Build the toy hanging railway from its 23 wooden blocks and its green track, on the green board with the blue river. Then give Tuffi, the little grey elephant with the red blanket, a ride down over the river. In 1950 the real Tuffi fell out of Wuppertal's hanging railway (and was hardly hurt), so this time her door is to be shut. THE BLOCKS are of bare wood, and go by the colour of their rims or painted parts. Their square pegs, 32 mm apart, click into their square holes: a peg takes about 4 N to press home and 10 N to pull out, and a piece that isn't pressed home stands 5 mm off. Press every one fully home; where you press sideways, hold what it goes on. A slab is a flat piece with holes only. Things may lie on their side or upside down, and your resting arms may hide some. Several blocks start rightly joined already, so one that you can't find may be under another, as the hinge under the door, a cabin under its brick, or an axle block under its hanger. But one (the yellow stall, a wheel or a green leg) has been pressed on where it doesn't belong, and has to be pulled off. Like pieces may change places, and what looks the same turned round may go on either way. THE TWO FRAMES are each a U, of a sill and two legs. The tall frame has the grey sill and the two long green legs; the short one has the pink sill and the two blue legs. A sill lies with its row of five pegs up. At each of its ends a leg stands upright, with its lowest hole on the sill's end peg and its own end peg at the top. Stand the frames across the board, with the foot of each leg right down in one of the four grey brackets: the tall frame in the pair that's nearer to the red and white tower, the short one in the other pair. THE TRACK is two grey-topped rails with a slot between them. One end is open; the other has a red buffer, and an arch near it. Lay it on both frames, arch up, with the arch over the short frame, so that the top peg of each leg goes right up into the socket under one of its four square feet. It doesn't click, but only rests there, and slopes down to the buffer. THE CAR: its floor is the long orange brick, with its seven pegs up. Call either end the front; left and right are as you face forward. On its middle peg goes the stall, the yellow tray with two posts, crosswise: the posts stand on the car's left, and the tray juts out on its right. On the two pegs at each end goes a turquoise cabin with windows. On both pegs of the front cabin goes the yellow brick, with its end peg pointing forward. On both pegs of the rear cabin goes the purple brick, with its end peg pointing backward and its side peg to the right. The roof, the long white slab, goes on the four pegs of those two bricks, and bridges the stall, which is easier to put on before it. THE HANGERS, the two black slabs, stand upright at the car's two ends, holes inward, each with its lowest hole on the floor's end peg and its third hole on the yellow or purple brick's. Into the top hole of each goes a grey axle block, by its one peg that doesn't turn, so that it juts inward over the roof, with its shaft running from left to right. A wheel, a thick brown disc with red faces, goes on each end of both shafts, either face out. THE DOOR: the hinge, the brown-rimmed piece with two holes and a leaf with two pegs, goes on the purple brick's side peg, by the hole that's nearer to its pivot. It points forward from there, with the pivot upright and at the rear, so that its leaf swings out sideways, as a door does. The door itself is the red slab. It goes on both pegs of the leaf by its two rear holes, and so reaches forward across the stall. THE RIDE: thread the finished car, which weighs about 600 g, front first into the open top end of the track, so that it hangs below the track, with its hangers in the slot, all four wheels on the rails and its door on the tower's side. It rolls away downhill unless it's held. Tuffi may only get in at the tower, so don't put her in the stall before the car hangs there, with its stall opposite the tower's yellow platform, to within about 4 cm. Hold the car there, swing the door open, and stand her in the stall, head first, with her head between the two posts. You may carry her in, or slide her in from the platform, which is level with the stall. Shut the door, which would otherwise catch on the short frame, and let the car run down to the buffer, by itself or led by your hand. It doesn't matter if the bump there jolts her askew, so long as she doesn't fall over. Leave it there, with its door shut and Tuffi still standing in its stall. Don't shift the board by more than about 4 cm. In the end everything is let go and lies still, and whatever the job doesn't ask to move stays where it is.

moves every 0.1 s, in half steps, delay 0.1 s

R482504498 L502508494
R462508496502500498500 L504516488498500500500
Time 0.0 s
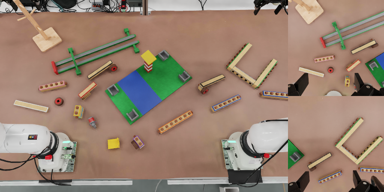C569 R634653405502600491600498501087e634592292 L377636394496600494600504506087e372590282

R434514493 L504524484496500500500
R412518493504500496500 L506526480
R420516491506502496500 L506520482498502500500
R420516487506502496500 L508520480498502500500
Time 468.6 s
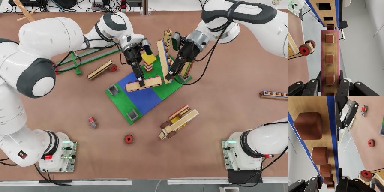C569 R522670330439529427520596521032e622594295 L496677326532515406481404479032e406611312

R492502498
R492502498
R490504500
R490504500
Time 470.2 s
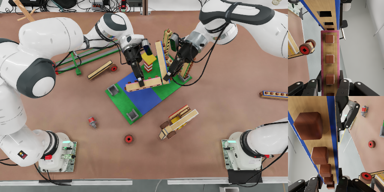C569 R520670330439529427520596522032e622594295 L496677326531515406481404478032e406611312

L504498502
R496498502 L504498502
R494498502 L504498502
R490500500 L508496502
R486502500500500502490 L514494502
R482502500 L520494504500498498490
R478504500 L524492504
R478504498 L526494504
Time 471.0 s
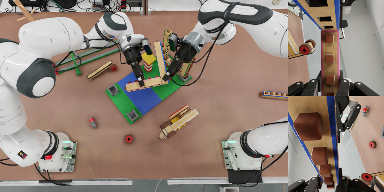C569 R519670330439529426519596522032e621594296 L496677326531515406481404478032e406611312

R476504498 L530492504
R476504500 L530492504
R476504502502500498490 L530494504
R478506500502502498490 L530494504
R478508500502504496490 L530494504
R478506498502504498490 L530494504
R478506496 L530494504
R478506498502504500490 L530494504
R478504498 L530494504
R484504498 L524494502
R490502500502502500490 L518496502
R494502500 L514496502
R498500500 L510498500
R504498502 L504500500
R508498502 L500500500
R510498502 L498500500
R510498502
R510498502
R510498502
R510498502
R510498502
R510498502
R510498502
R510498500
R508498498 L496500496
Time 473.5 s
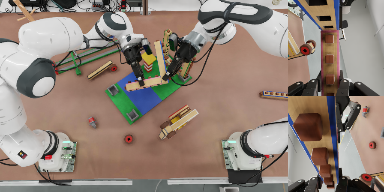C569 R519670330439529427518596522032e621594296 L496677326532516406481404478032e406611312

R508498496 L496500494
R508498496 L494500494
R508498496 L494500494
R506498496 L494500496
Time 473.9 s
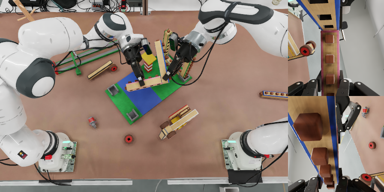C569 R519670330438529427519596523032e621594296 L497677326533515407481404478032e405611312

R506500496 L494502496
R506500498 L494502496
R506502498 L494502498
R506502500 L494504498
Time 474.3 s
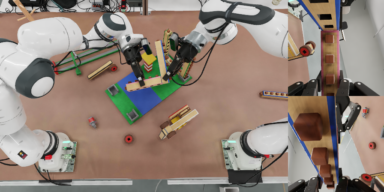C569 R519670330438529427519596523032e622594295 L497676326533515407480404478032e405611312

R506502500 L494504498
R506502500 L494502498
R506502500 L494502498
R506502500 L492502498
R506500500 L492502498
R502500500 L496500500
R500500500 L500500500500500500490
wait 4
R500500500500500500519
R500500500500500500519
R500500500500500500519
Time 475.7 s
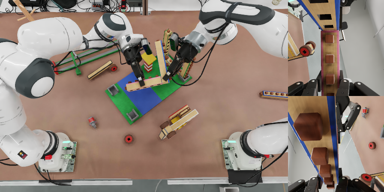C569 R519670330438529427519596523035e622594295 L497677326533515407480404478032e405611312

R498500500500500500512
R496500498 L502496502
R494502494 L504494502
R494502494 L504494502
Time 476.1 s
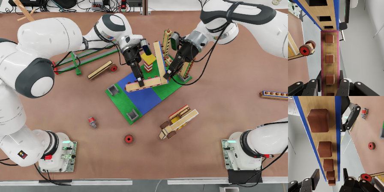C569 R520670331437530428519595523051e622594294 L496677326533514407481404478032e405611312

R496502496 L504496502
R496502498 L504498502
L504502502
L504502502
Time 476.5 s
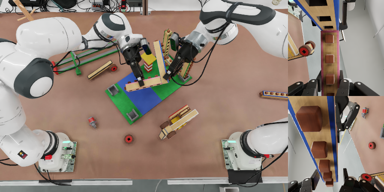C569 R520670330438530428519596523051e622594294 L496676326533515407480405478032e405610312

L504502502
L504502502
L504502502
L504502502
L504504502
L504504502
L502504500
L502504500
L502504500
L502504502
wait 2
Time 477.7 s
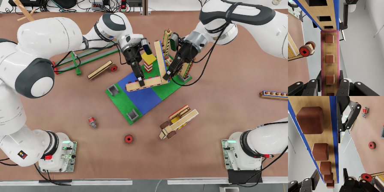C569 R520670330438530427519596523051e622594294 L497676326533515407480405478032e405611312

hold
hold
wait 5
R510492516
R522486530
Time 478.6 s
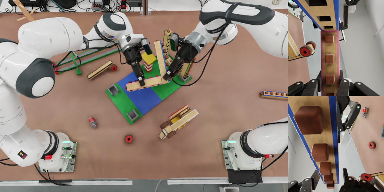C569 R520670330438529427519596523051e622594295 L497677326533515407480404478032e405611312

R544482546500500498500
R565480555498500494500
R566482545496498492500
R578492535494500482500 L500496498500500504490
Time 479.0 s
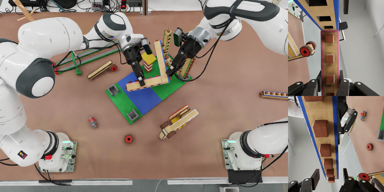C569 R524668336436530429519595524051e623594296 L497677326533515407480404478032e405611312

R588504521490504472500 L504494498498498508490
R590508509490504466500 L506494500498498512490
R598512499490508462500 L512490500496498518490
R604514489490510458500 L518488500494498522490
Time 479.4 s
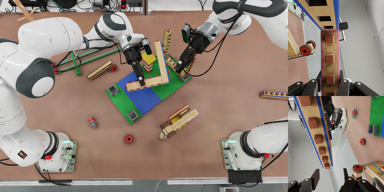C569 R534670342438534430530594520051e625594296 L497676326533515407485403479032e405611312

R592510481492510462500 L520490500494498522490
R598512473494512460500 L524490500492496526490
R602516469494514458500 L526492500488496530490
R596516469494514460500 L526494502488496530490
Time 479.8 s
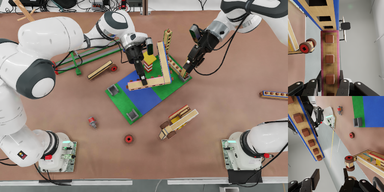C569 R546673344441542431546588514051e627593293 L499674326532517407498402482032e406611312

R600518469494518460500 L530496502488496530490
R604522471494518460500 L532494502486494532490
R596522471494518462500 L530494502486494530490
R600524473496520462500 L530494502486494532490
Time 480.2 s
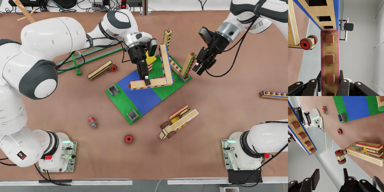C569 R558677343444550434561579508051e629591288 L502674326531518407516402487032e408612312

R602528475496522460500 L532492502484494532490
R596528475498520462500 L530492502484494530490
R598530477498524462500 L532492500484494530490
R600532479498524460500 L532494500484494532490
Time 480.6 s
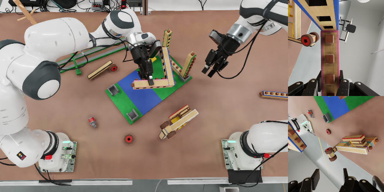C569 R571681342447556436573568500051e630590283 L504674325530518406533406493032e409614312

R594530479498524462500 L530494500484494530490
R598532479500524462500 L530494500484494530490
R600532479500526462500 L530492500484494532490
R596532479500526462500 L528494502486494530490
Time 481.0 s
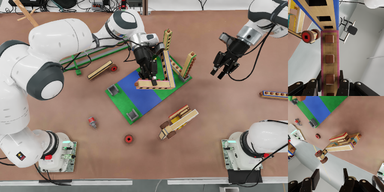C569 R583685342451563440582556491051e631590278 L507673324529517406549413499032e411615313

R598532477500528462500 L528494500486494532490
R600532477500528462500 L530494500484494532490
R594530477500526464500 L528494500484494530490
R598530477500528464500 L528494500484494532490
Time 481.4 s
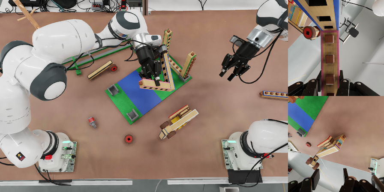C569 R596690342454570445588543481051e631590274 L510673323528517406564423506032e413617313

R600532479500530464500 L528496500484496532490
R596532479502528466500 L528496500486496532490
R598532477502530466500 L528496500486496532490
R600532477502530464500 L528496500486494532490
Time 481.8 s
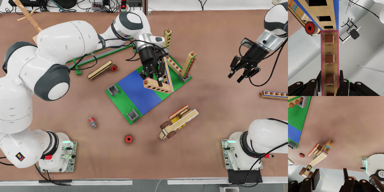C569 R609695343458576450590530469051e631589271 L512673323527516405576436511032e415619314

R594530475502530466500 L528496500486494530490
R596530477502530466500 L526496498486494532490
R598530477502532466500 L526496498484494534490
R596528477502530468500 L526496498486496532490
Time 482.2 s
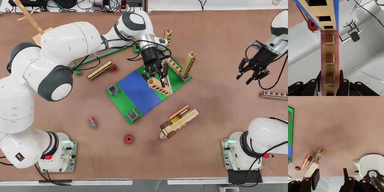C569 R622699343462581455589518457051e631590268 L515672322526515405586451516032e416621314

R598530477502532468500e490504452 L526496498486496532490
R598530475504532468500e490504454 L526496500486496534490
R594528475504532470500 L526496500486494532490
R594528475504532470500 L526498500486494534490
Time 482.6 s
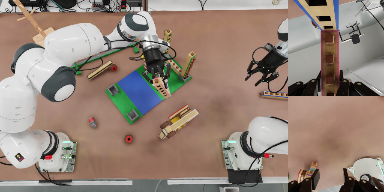C569 R636704343467586461583507445051e631590267 L517672321525515404593469520032e418623315

R596528475504534470500 L526498498486496534490
R592526477504532470500 L524498498486496532490
R594528477504534472500 L524498498486496532490e512526512
R594528477504534472500 L524500498486496534490
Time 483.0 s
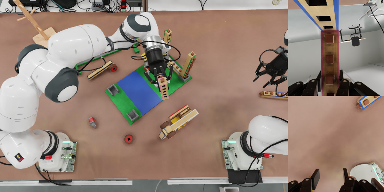C569 R649709344472590467575499433051e631590266 L519672320524514404597487523032e420625315

R592526477504532472500 L524498498486496534490
R594528477504534474500 L524498500486496534490
R594530477504534474500 L522496502486496534490
R592530477504534476500 L522496500486496532490
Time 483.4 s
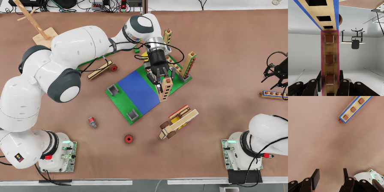C569 R662713344477594474563494422051e631590266 L521672318523514404597506524032e421627316

R594532479504534476500 L522496498486496532490
R596536481502536478500 L524496496484496534490
R594538483502534478500 L524496496484496534490
R596540483502536480500 L524496496486496534490
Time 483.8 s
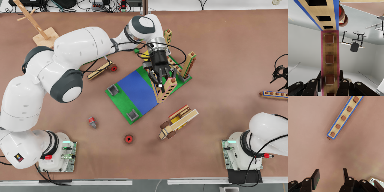C569 R676717344483597481549492413051e632590267 L523672318522513403594525525032e422629316

R596542485502536482500 L524498496486496534490
R596542485502536482500 L522496496486496532490
R596542485502534484500 L522496494486496534490
R598542487502534484500 L522498494486496534490
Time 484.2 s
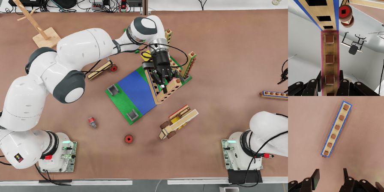C569 R689722344488599488532492406051e635589271 L524673317521512403587542525032e423631317

R598540489504536484500 L522498494486496534490
R602540491504536486500 L520498496486496534490
R602540493504536486500 L520498496486498534490
R602540495504534488500 L518498496486498534490
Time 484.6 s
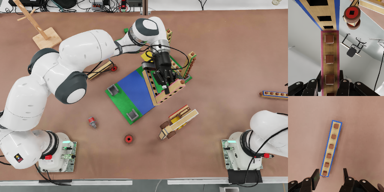C569 R703727344493600494516495401051e640590276 L526673316521511403578558523032e424632317

R576530495502526490500 L516498498488498524490
R574536497502526492500 L518500498488498526490
R570538499504526494500 L516500498486496528490
R570540499504528494500 L516498498486496530490
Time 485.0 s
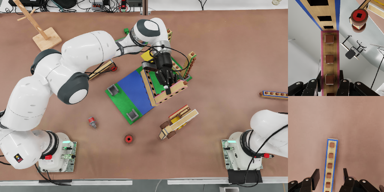C569 R715732344497600497503497400051e646591282 L527673315520510402568570521032e425634317

R550532499504522496500 L516498498488498522490
R536536498502518498500 L514498498488498524490
R524536500502514500500 L514498498488498526490
R518534500502512500500 L514500498488498526490
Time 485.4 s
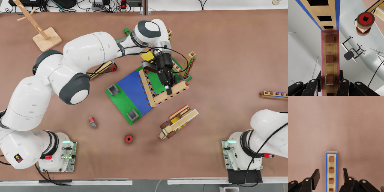C569 R722737344500600499495499400051e652593287 L527674315519509402557580519032e426635317

R516530500502510500500 L514500498490498522490
R512528498502510500500 L514500498490498522490
R510524498502508500500 L514498498490498520490
R506522496502506500500 L512498498490498520490
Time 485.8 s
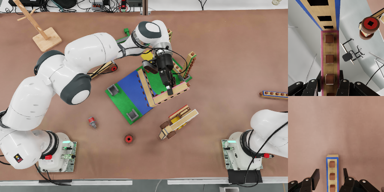C569 R724742344500600499492499400051e655594291 L528674315518508402547587516032e427636317

R504520496 L512498498490498518490
R502518496 L512498498492498516490
R502512498 L512500498490498520490
R502508498 L514500498490498522490
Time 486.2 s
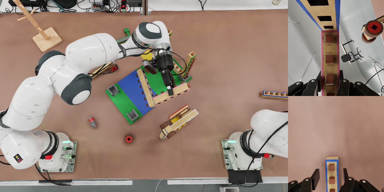C569 R724745344501600499491499400051e656595293 L528674314518508402539591514032e427637317

L514500498490498522490
L514500500490498520490
L512498500492498514490
L510498500492498508490
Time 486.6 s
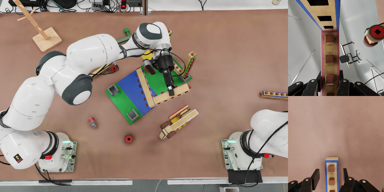C569 R724745344501600499491499400051e657596293 L528675314517507402529595512032e427638318

L510496500494498504490
L510496500494498502490
L510496502
L510496502
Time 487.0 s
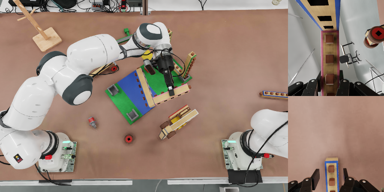C569 R725745344500600500489500401051e657596293 L528675314517507402527596511032e428638318

L508498502
L506502500
L504502500
hold
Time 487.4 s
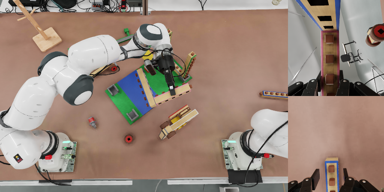C569 R725745344500600500490500401051e657596293 L530674314518504402526596509032e428639318

hold
hold
hold
hold
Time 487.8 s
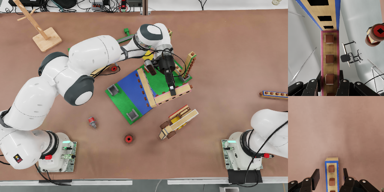C569 R725745344500600500490500401051e657596293 L530675314518505402526596509032e428640318

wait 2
R498506500
R498512500
R498518500
R498522502
R498526504
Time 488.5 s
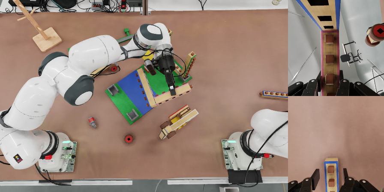C569 R725747344500600500490500401051e658596294 L530675314518505402526596509032e428640318

R498528504
R500528504
R500528502
R502528502
